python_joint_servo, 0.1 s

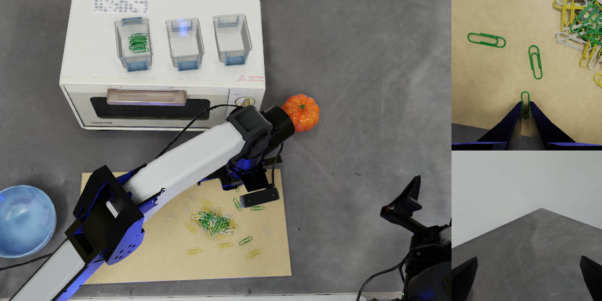R joints -35 2 10 -10 -12 18, 210 -403 197, 91 -40 -7, -41 -86 -30, 88. L joints -53 146 133 -77 0 112, 298 -91 15, -1 0 -100, -24 97 0, 6. Camera -5 2 857, 41 -8 -91, -3 -100 7
right.servo_j([-0.615, 0.043, 0.180, -0.180, -0.208, 0.320])
right.gripper.move(0.088)
left.servo_j([-0.931, 2.549, 2.323, -1.340, -0.002, 1.963])
left.gripper.move(0.006)

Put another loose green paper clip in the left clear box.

left.servo_j([-0.929, 2.555, 2.315, -1.339, -0.012, 1.956])
left.gripper.move(0.000)
